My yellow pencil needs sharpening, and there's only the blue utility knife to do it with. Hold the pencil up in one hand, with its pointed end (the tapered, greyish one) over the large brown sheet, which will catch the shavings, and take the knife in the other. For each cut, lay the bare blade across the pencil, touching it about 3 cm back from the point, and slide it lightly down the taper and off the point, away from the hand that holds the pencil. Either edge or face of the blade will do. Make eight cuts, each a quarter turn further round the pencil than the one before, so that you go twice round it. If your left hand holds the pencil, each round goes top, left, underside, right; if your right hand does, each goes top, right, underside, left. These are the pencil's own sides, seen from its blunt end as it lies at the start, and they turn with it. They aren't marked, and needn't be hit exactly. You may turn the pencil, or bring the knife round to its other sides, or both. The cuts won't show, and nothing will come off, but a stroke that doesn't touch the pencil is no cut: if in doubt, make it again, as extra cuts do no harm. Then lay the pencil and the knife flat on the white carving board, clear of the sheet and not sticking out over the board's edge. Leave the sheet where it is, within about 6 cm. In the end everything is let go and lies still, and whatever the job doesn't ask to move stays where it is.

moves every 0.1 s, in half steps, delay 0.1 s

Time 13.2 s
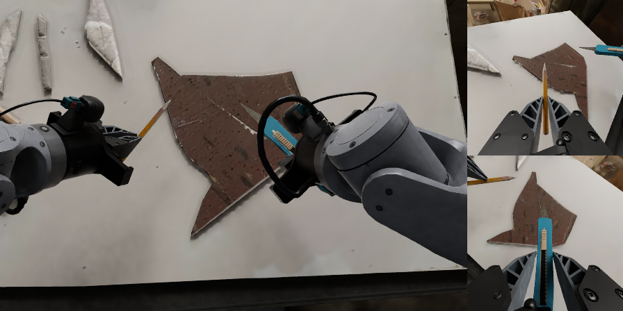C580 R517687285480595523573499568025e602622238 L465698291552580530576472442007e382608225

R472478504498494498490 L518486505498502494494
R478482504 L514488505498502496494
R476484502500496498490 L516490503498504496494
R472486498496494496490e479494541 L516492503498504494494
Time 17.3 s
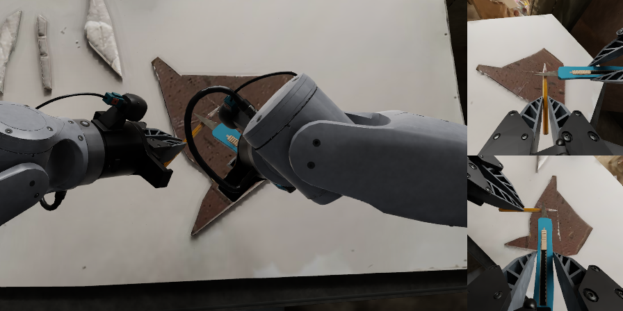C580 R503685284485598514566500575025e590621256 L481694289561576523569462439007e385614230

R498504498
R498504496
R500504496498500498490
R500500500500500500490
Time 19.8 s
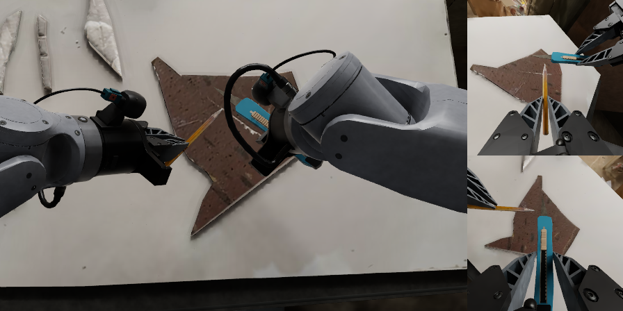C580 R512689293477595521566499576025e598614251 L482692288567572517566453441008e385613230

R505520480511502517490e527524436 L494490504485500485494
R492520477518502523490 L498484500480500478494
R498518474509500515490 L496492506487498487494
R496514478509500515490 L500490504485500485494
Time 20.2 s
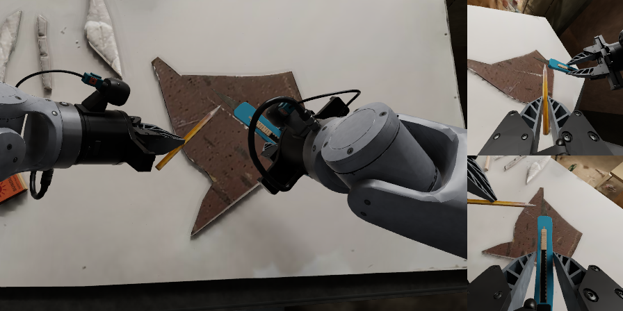C580 R511693289466589530566500575025e604617240 L481689289575566510560440447008e385613231

R485508489520502524490e516514443 L502482498478500476494
R484516477520500526490e515520433 L498482504478498474494
R482520473518500527490 L500484502478498474494
R482518477518500525490 L500486502476500474494
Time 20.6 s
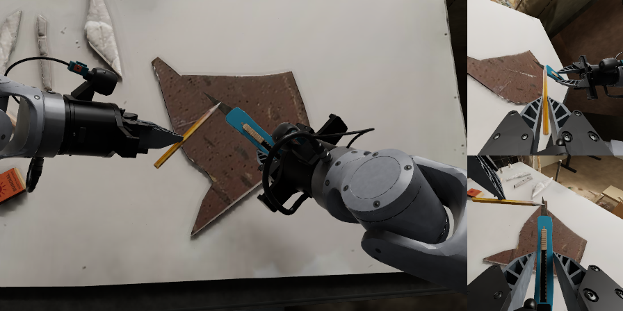C580 R507693288450574544566499575025e606619231 L481685288586551501547422458008e386615233

R481516481518502523490 L500486502476500476494
R479512482516500521490e495528458 L500488502478500478494
R477510484514500521490e489534453 L500488500481500481494
R483506483509502517490 L502494498485500487494
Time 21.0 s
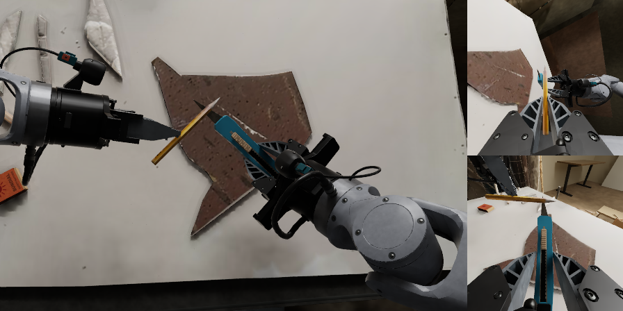C580 R503694287439558554566499575025e607621225 L481681289593535494532410471008e389617235

R487502481505500510490 L502498498489500491494
R496488494504500504490 L502500498494500494494
R508484499e504498478
R514486507e504498476 L502504496
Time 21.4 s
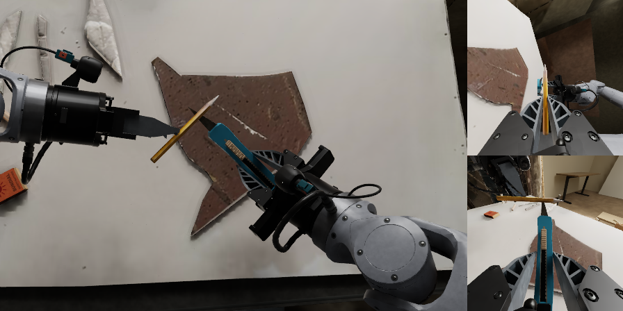C580 R502693284437555555566500575025e606622221 L481680289595530493528407475008e390619236

R513494509 L502506496
R513496513 L500506496
R515494517 L498506496e498490506
R517490519 L498504496e498488506
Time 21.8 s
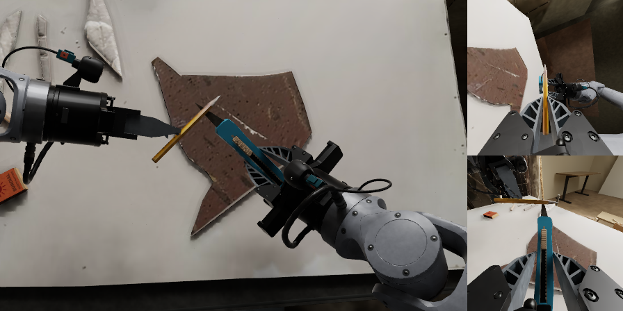C580 R505692286437555555566500575025e607621219 L481680289595530493527407475008e390619237

R517488519 L498504498
R517488519
R517488517 L498504498
R517488517
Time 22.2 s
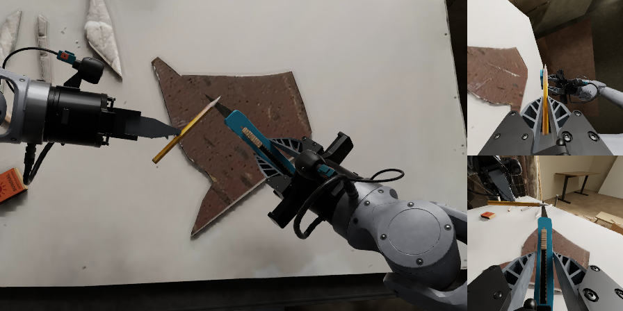C580 R508691288437555555566500575025e609619219 L481680289595530492527407475007e390618237

R519488519
R516498523
R512508525
R507512515493502491490 L500508498509500511494
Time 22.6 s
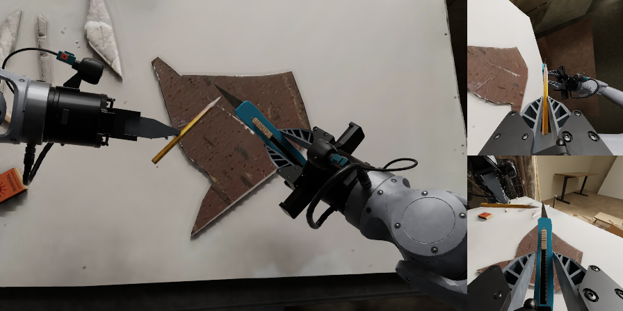C580 R511691292437555555566500575025e609618220 L481681289595530492528407475007e389617237

R500512504483502483490 L500514500518500521494
R490500495480500478490 L502510498522500524494
R487492489480500476490 L502512500524500524494
R483484487482500477490 L504512498524502524494
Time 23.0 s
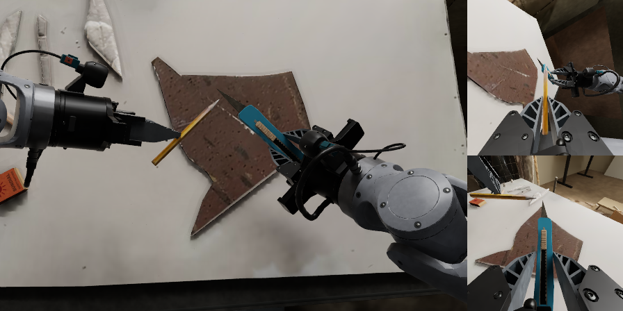C580 R512694290449573545567500575025e607620222 L480685289588548499544419462007e387615235

R481480487482500479490e477536518 L504512496520502522494
R480482495489498489490e481528513 L504504494513500513494
R478484496491500491490 L502506496513500513494
R487490491485500485490 L502510496515502517494
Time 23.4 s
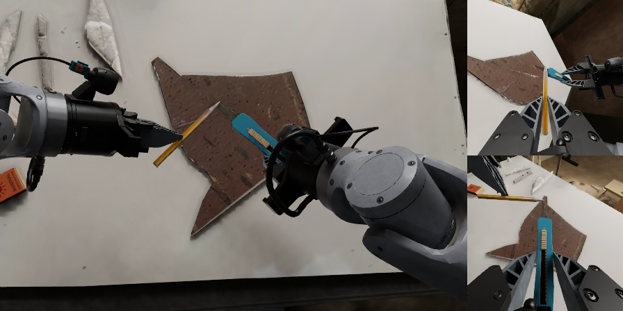C580 R511693287460585536567500575025e604625226 L480688289580560506555431452007e385612233

R478482494487500487490 L504508496515502515494
R480484499489500487490e475516544 L504506496513500513494
R478486496491500489490e485490565 L504508494511500513494
R486488503495498490490 L505508492509502511494
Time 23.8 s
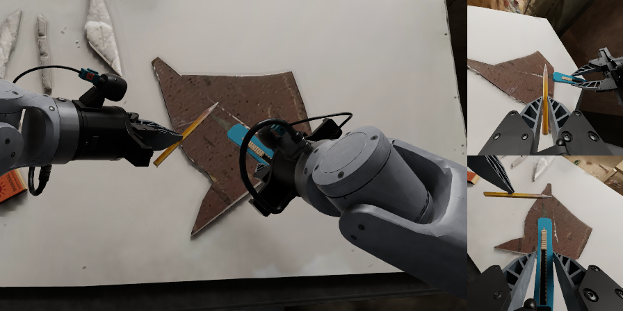C580 R508691284470592526567501574025e599628233 L480690290573568512562443446007e385612232

R490488505495498490490 L505508492509502509494
R492492503496498494490e491482545 L502506494506500506494
R491490507498498494490 L505504492504500504494
R494494504496500494490 L502504494504500504494
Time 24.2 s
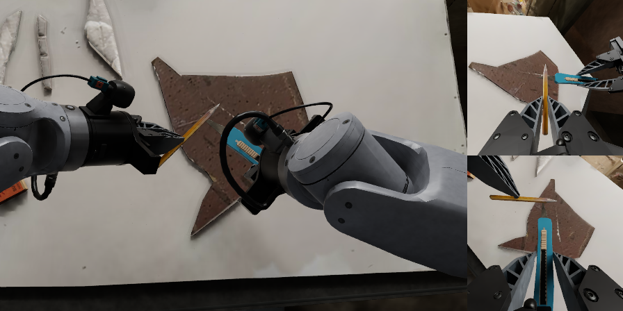C580 R507690283475594522566500575025e597626242 L480691290569571516565450443007e385611232

R490494501496500496490 L502504494504502506494
R492494499494500494490 L502504496504502506494
R492494501496500494490 L504504496506500504494
R490492503498500494490 L506502496506500504494
